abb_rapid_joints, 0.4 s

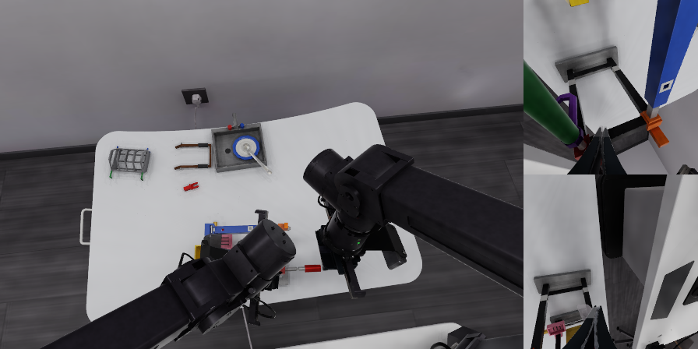R joints 32 96 63 -65 -18 123, 188 -125 148, -33 19 -93, -94 1 34, 0. L joints -59 98 61 -25 -4 -131, 212 -39 146, 25 -37 -89, 91 -22 35, 0. Camera 135 -7 743, 37 -5 -93, -13 -99 0
T_ROB_R: MoveAbsJ [31.8,95.6,63.1,-65.2,-17.6,122.5], vmax, fine, tool0;
T_ROB_R: g_MoveTo 0.0;
T_ROB_L: MoveAbsJ [-59.2,97.6,60.8,-24.5,-4.1,-131.0], vmax, fine, tool0;
T_ROB_L: g_MoveTo 0.0;

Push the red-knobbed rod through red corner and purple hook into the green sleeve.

T_ROB_R: MoveAbsJ [32.5,96.4,63.8,-64.5,-18.2,123.7], vmax, fine, tool0;
T_ROB_L: MoveAbsJ [-59.2,97.6,60.8,-24.5,-4.0,-131.0], vmax, fine, tool0;
